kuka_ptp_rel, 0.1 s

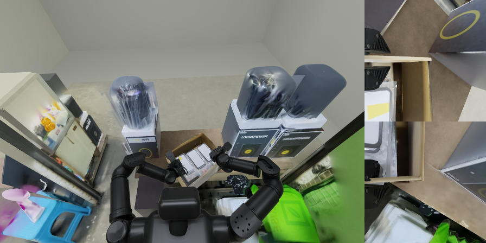R joints -89 -58 113 -111 -158 -30 -71, 461 -314 180, 15 -23 -96, -83 -56 0, 7. L joints 87 163 54 -113 146 -53 80, 474 69 191, 45 29 -84, 53 -85 0, 23. Camera -73 -33 1329, 66 0 -75, -3 -100 -3

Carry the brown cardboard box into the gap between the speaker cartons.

R: PTP_REL {A1 0.02, A2 0.07, A3 -0.01, A4 -0.02, A5 0.00, A6 -0.09, A7 -0.03}
R: GRIP(0.0)
L: PTP_REL {A1 -0.11, A2 0.80, A3 -0.86, A4 0.37, A5 0.95, A6 -0.47, A7 -0.98}
L: GRIP(23.8)
